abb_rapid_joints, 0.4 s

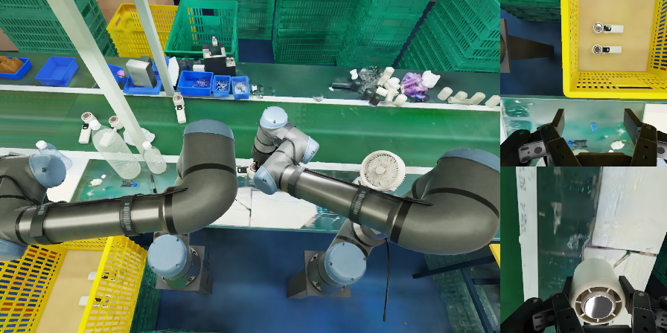R joints -36 -83 -121 -60 95 135, 343 8 176, -2 13 -99, -99 -14 0, 55. L joints 8 -66 -117 -88 90 -85, 87 613 275, 0 0 -100, -3 100 0, 70. Camera -156 34 1023, 52 0 -85, 4 -100 3
T_ROB_R: MoveAbsJ [-36.1,-83.3,-120.9,-60.2,95.2,135.3], vmax, fine, tool0;
T_ROB_R: g_MoveTo 54.5;
T_ROB_L: MoveAbsJ [8.3,-66.0,-116.7,-87.6,90.4,-84.5], vmax, fine, tool0;
T_ROB_L: g_MoveTo 70.4;

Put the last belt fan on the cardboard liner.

T_ROB_R: MoveAbsJ [-35.8,-83.2,-121.0,-60.2,95.2,135.6], vmax, fine, tool0;
T_ROB_R: g_MoveTo 14.4;
T_ROB_L: MoveAbsJ [7.0,-66.0,-116.8,-87.5,90.1,-84.5], vmax, fine, tool0;
T_ROB_L: g_MoveTo 71.1;
